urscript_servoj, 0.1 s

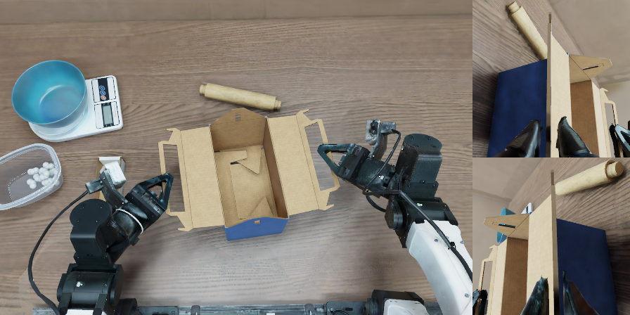R joints -3 68 29 4 -48 40, 312 -149 172, 60 71 -37, 7 -50 -86, 10. L joints -3 35 16 -4 27 -57, 257 160 178, 79 -50 -36, 8 -50 86, 10. Camera 26 22 900, 36 0 -93, -2 -100 -1
servoj([-0.0532, 1.1945, 0.5126, 0.0663, -0.8424, 0.7014]) # right
rq_move(226) # right
servoj([-0.0448, 0.6163, 0.2789, -0.0761, 0.4740, -0.9880]) # left
rq_move(227) # left

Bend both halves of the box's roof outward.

servoj([-0.0635, 1.1978, 0.5080, 0.0670, -0.8679, 0.7064]) # right
rq_move(182) # right
servoj([-0.0510, 0.6244, 0.2852, -0.0891, 0.4773, -0.9878]) # left
rq_move(182) # left
